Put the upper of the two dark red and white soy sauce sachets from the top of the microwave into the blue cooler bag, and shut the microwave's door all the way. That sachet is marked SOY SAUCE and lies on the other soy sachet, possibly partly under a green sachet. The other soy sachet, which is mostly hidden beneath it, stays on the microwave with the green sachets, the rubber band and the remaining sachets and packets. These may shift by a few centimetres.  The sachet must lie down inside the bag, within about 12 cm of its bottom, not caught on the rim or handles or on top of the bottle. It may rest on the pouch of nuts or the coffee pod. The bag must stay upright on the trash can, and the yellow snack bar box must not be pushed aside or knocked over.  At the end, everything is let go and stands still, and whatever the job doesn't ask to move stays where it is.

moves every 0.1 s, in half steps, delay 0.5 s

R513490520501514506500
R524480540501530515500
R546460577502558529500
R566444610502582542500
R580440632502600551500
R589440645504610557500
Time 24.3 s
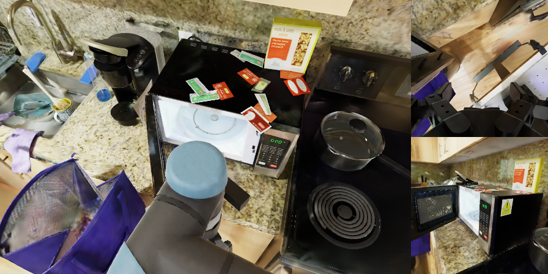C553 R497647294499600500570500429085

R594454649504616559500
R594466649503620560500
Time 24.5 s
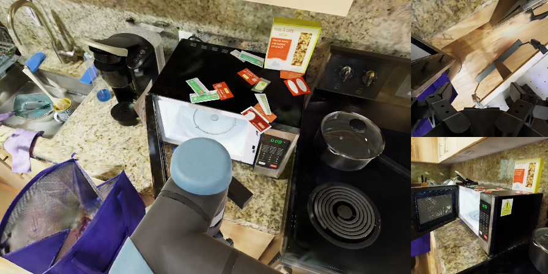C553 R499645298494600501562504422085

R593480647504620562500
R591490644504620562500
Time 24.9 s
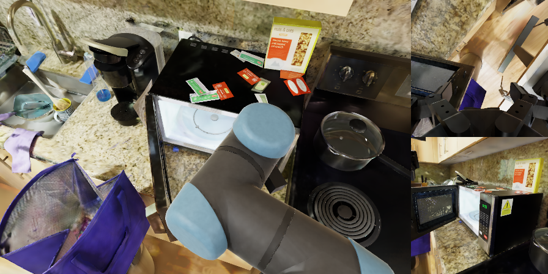C553 R507638313477597508528514405085

R599502654503606555489
R603504658502590546489
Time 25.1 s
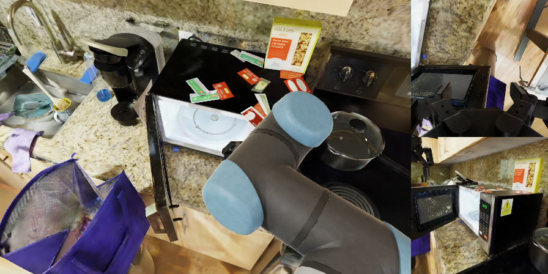C553 R513636322468593516501517401085

R606506663502572538477
R608508667503558530477
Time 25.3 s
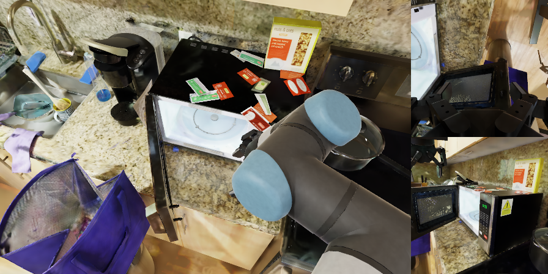C553 R518636330462589526474516405085

R592508641502544524478
R574506617501532518484
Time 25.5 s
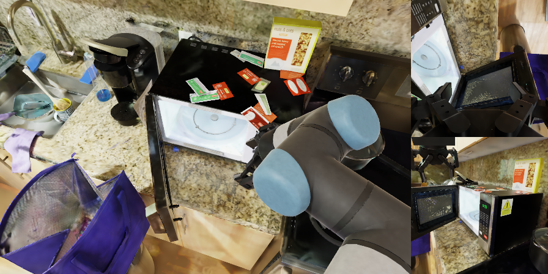C553 R524636339459583536450512414085

R548506576500520513490
R527504547499512507500
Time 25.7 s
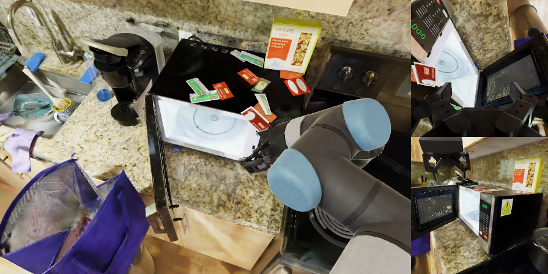C553 R531636352459579546432507427077

R513504525500506504500
R507504512
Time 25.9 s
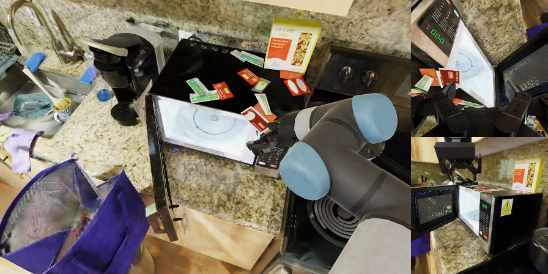C553 R538636361460576550424503435065

R501504506
R500504504
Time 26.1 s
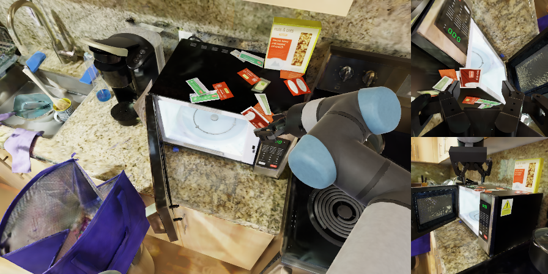C553 R541636365460575552422501438059

hold
hold
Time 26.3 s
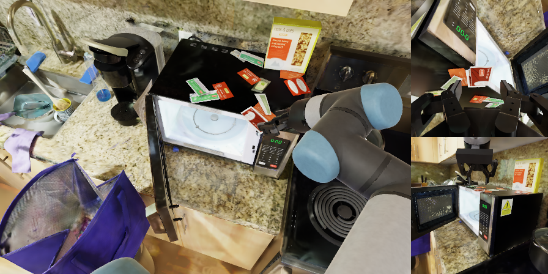C553 R542637368460575553420500440058

hold
hold
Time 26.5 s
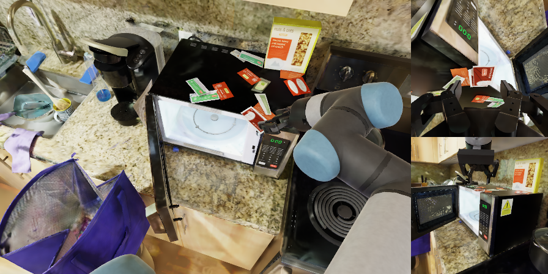C553 R543637368460575553420500440058

hold
hold
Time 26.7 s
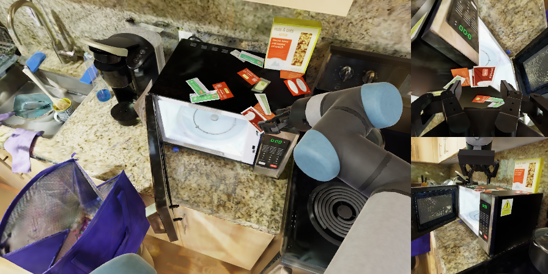C553 R543637369460574553420500440058

R495508498503500496500
R490518499505500493500
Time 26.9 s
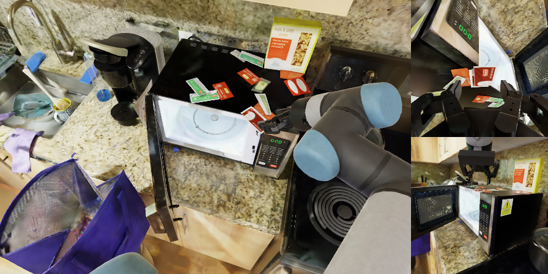C553 R542637369460574554420500440058

R486526499508502489500
R483532498509502486500
R485534497508502489500
R487532498505502493500
R492526498504500495500
R495522498
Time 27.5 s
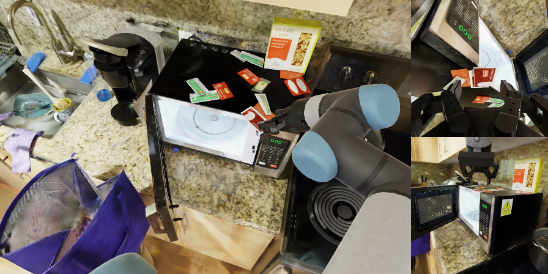C553 R542638369461574554420502440058

R496514497
R496508497
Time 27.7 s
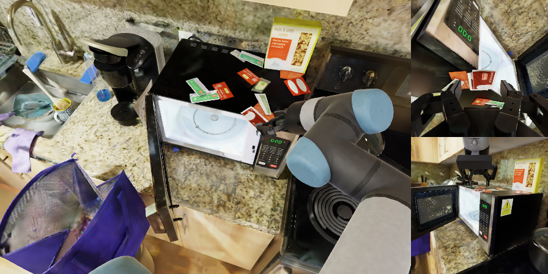C553 R541640369463574556420505441058

R496506497
R496504497
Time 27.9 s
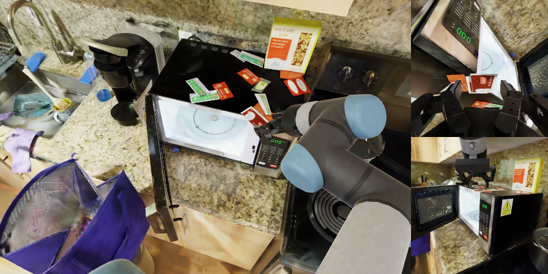C553 R540643369465574557420507441058

hold
hold
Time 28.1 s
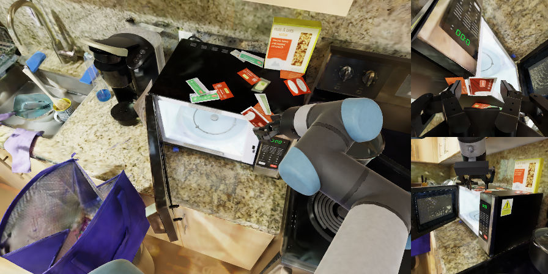C553 R540644369465574557420508441058

hold
hold
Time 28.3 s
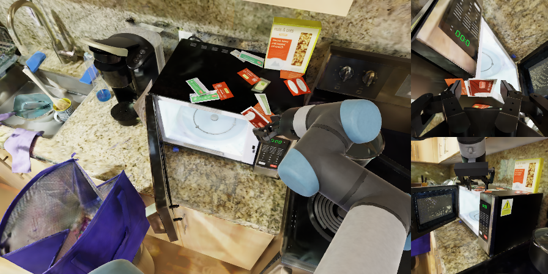C553 R540644369465574557420508441058

hold
hold
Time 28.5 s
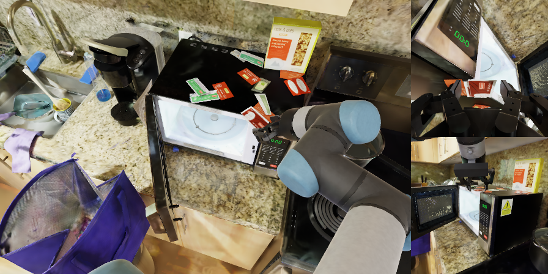C553 R540645369465574557420508441058

hold
hold
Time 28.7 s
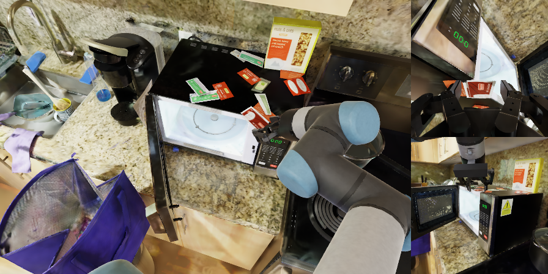C553 R540644369465574557420508441058

R503498501
R504498500
R504496500500502500493
R504498500500502500493
R504498500500502500487
R504498500500500500487
R504498498500500500483
R504498498500500500486
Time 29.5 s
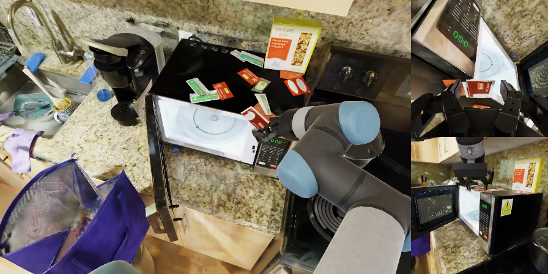C553 R540644369465574557420508441058

R502498499500500500460
R502498499500500500460
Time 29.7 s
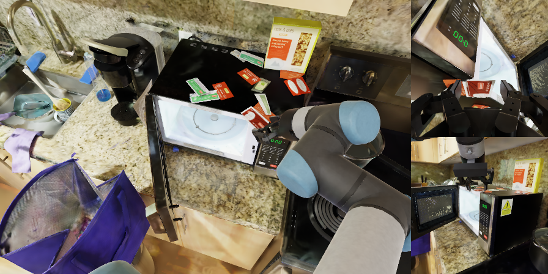C553 R540644369465574557420508441054

R500498500500500500460
R500500500500500500463
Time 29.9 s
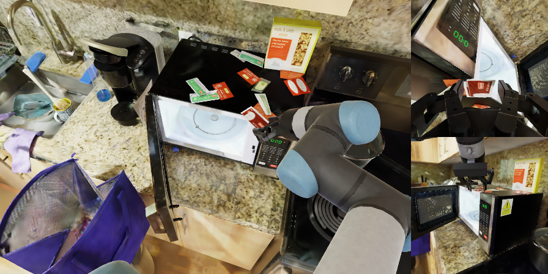C553 R540644369465574557420508441046

R498488501500500500468
R498478501500500500468
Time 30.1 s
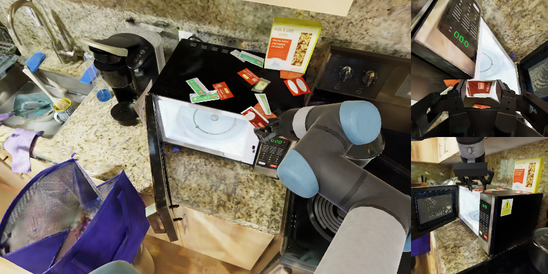C553 R540644368465574557420508441041

R493452495500500500468
R487430489
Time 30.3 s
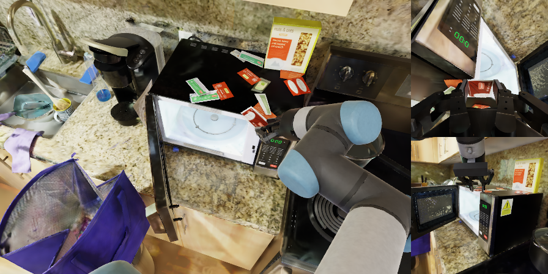C553 R540644368465574557420508441032

R485424485
R484426483
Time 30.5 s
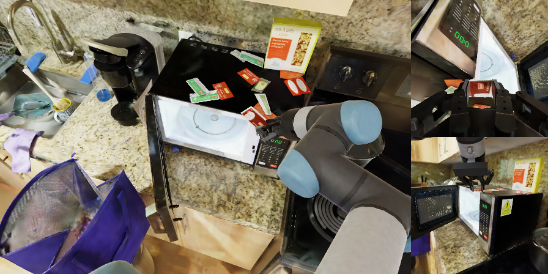C553 R540644368465574557420508441032

R487446489
R491464491
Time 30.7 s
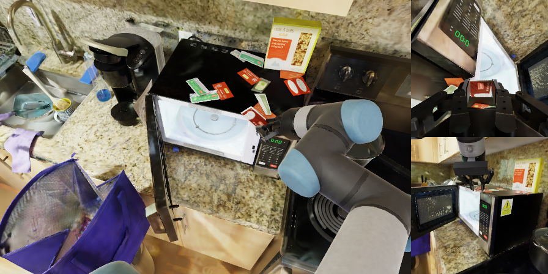C553 R540642368465574557420508441031

R495480496
R496490497
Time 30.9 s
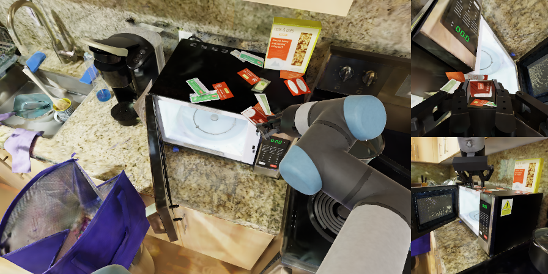C553 R540638368465574557420508441031

hold
hold
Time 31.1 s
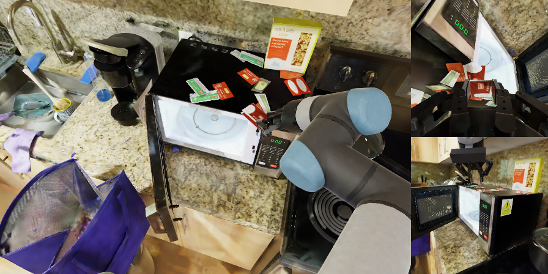C553 R539633367465574557420508441031

hold
hold
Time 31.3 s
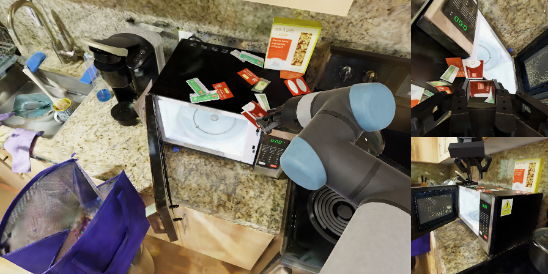C553 R538631366465574557420508441031

hold
R474502494496500497490
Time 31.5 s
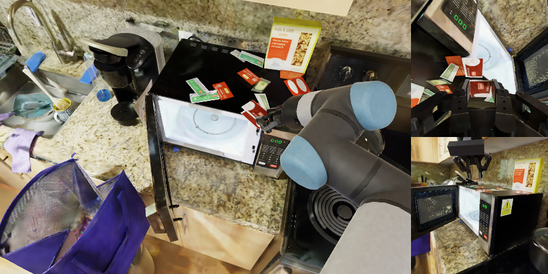C553 R538631366465574557420508441031

R445502486493498495490
R393502474487498489490
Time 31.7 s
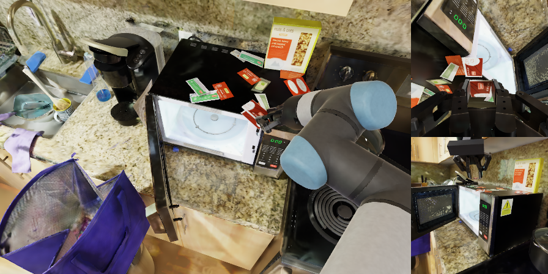C553 R537631366465574557420508441031

R348504462482496487490
R312504451477496483490
R293504446476494481490
R283504442475494479490
R279504440473494480490
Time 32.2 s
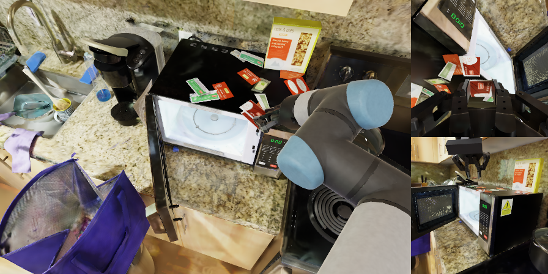C553 R534630365466575556420508441031

R276504439473494480490
R275504437473494480490
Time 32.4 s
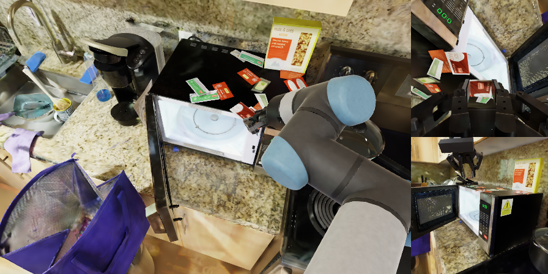C553 R521630362468580551421508439031

R275506437473494480490
R277510436473494480490
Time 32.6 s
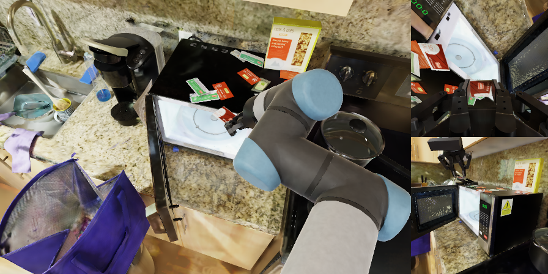C553 R511630360470583548422508438031

R278518438475494479490
R281524439475494479490
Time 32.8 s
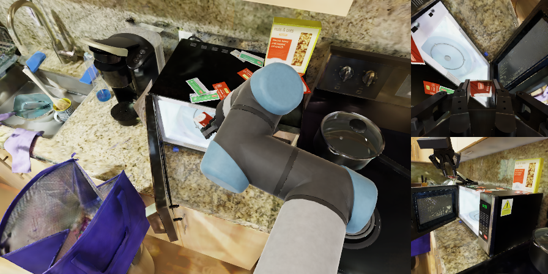C553 R498630356473586543423508437031

R284538441475496479490
R287550442475496479490
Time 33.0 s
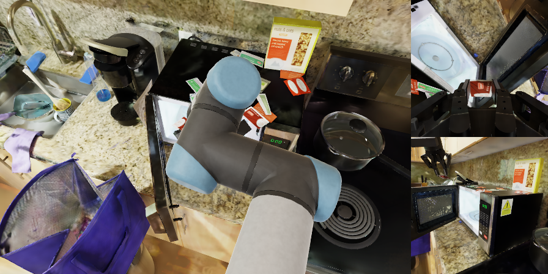C553 R481630352477590536425507435031

R290566443475496479490
R291578445476494481490
